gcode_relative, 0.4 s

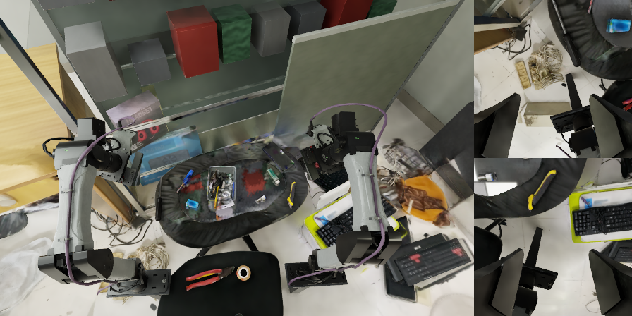R 276 -318 646, 37 14 -92, 34 -94 0, 77. L 270 315 667, 41 -15 -90, -35 -94 0, 80. Camera -150 -11 1383, 56 -4 -83, -5 -100 1

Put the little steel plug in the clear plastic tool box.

T1 G91 G1 X-0.4 Y31.2 Z-31.9 A-0.3 B1.0 C15.9 S67.4
T2 G91 G1 X-6.0 Y-30.3 Z-27.2 A0.6 B1.8 C-16.5 S73.1
